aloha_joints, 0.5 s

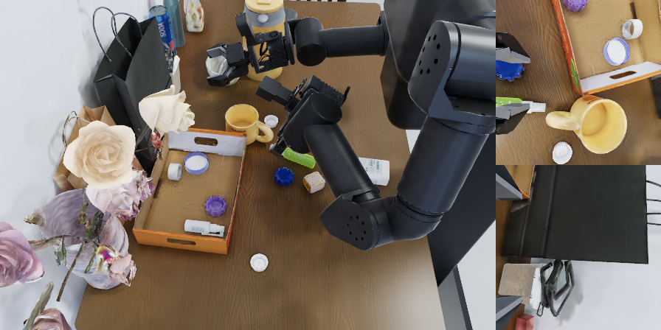R joints 19 -10 0 -107 -7 11 5, 471 -242 168, 96 12 -25, 13 -99 2, 107. L joints -10 19 -61 -114 84 45 82, 254 -40 99, 40 -12 -91, -31 -95 -2, 53. Camera 275 698 950, 5 -61 -79, -100 -7 -1
[-0.182, 0.340, -1.059, -1.986, 1.461, 0.786, 1.433, 0.50, 0.336, -0.180, 0.006, -1.875, -0.128, 0.190, 0.082, 1.00]

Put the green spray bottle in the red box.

[-0.089, 0.327, -1.086, -2.003, 1.406, 0.796, 1.436, 0.50, 0.336, -0.180, 0.006, -1.875, -0.128, 0.190, 0.082, 1.00]
